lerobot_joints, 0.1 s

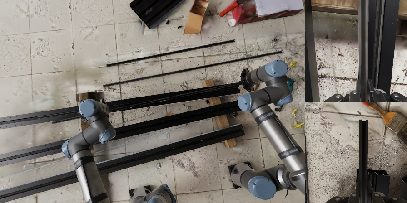R joints -86 -105 -101 -64 90 95, 572 -417 148, 0 1 -100, -100 1 0, 14. L joints -71 -106 -98 -66 90 -70, 585 398 163, 0 1 -100, 100 -2 0, 14. Camera 487 147 1198, 9 -2 -100, -23 -97 0
{"right_j1.pos": -85.6, "right_j2.pos": -105.5, "right_j3.pos": -101.2, "right_j4.pos": -63.5, "right_j5.pos": 90.5, "right_j6.pos": 95.1, "right_grip.pos": 16, "left_j1.pos": -70.9, "left_j2.pos": -105.8, "left_j3.pos": -98.1, "left_j4.pos": -66.1, "left_j5.pos": 90.4, "left_j6.pos": -69.9, "left_grip.pos": 16}

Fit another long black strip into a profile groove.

{"right_j1.pos": -83.8, "right_j2.pos": -102.8, "right_j3.pos": -104.4, "right_j4.pos": -62.6, "right_j5.pos": 90.7, "right_j6.pos": 96.9, "right_grip.pos": 0, "left_j1.pos": -68.5, "left_j2.pos": -103.6, "left_j3.pos": -100.9, "left_j4.pos": -65.4, "left_j5.pos": 90.5, "left_j6.pos": -67.7, "left_grip.pos": 0}
